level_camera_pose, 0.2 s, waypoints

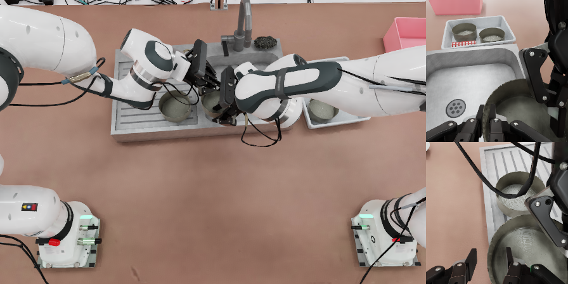R 5 870 439, -61 79 3, 5 0 100, 43. L 20 868 545, 77 64 -3, -5 1 -100, 11. Camera 1037, -1 93 36, 100 1 0
R501717360439579503505500600043 L505717386577564497495501400011

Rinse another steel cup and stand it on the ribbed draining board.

R506710360439579503505500600042 L505717386577564497495500400000
